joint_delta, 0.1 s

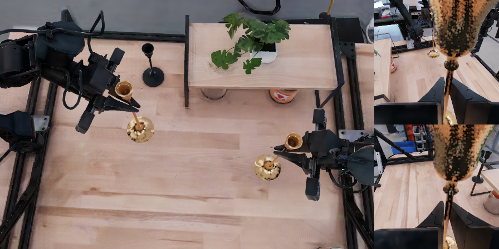R joints 35 48 46 -31 38 23, -58 -185 266, 15 89 -42, 99 -16 0, 5. L joints 17 61 62 -30 30 16, 6 125 318, -27 -87 -41, -96 29 0, 5. Camera -263 0 999, 33 2 -94, 5 -100 0

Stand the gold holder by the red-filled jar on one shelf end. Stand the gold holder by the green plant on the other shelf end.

R461466518446501496495 L544543551483521514495
